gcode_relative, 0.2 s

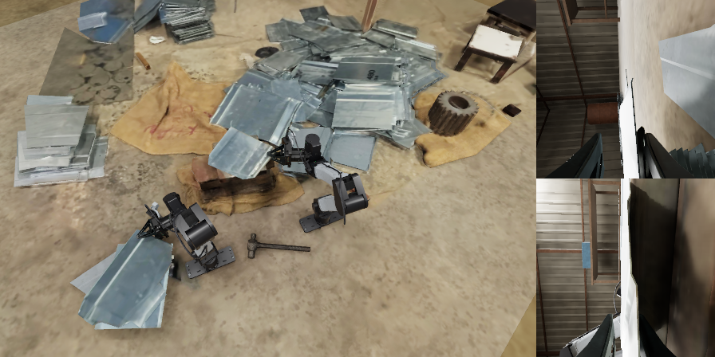R 260 -115 241, 41 91 -3, 0 -3 -100, 16. L 155 476 131, -14 99 -9, 0 -9 -100, 29. Camera -468 202 1233, 52 -22 -83, -38 -92 0

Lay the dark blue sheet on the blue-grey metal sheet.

T1 G91 G1 X-6.6 Y-9.0 Z-1.4 A0.2 B1.4 C-1.2 S21.6
T2 G91 G1 X15.1 Y1.2 Z0.7 A0.3 B-0.4 C-1.9 S36.5
